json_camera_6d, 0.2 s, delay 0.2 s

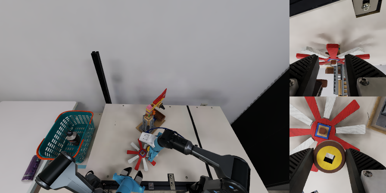R 33 321 716, -28 55 78, 42 -67 62, 51. L -57 423 666, 22 4 97, -94 -27 23, 39. Camera 853, 3 -70 -71
{"right": {"position": [0.033, 0.321, 0.716], "rotation": [-0.864, -0.502, 0.040, 0.416, -0.667, 0.618], "gripper": 0.051}, "left": {"position": [-0.057, 0.423, 0.666], "rotation": [-0.272, 0.962, 0.020, -0.936, -0.269, 0.228], "gripper": 0.039}}

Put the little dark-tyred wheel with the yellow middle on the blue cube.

{"right": {"position": [0.002, 0.322, 0.719], "rotation": [-0.896, -0.443, 0.001, 0.334, -0.674, 0.660], "gripper": 0.011}, "left": {"position": [-0.057, 0.423, 0.666], "rotation": [-0.272, 0.962, 0.021, -0.936, -0.270, 0.226], "gripper": 0.039}}
